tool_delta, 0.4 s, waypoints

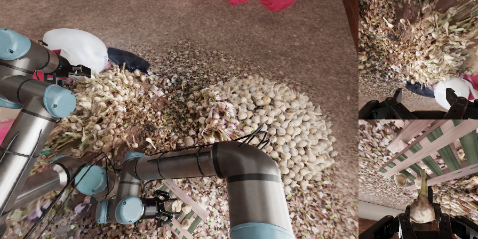R -17 864 53, 80 59 8, -18 11 98, 51. L -422 551 529, 0 87 50, -100 0 1, 87. Camera 1130, 0 87 50, 100 0 0

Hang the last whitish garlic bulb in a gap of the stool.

R514495505501499501461 L500500500500500500501
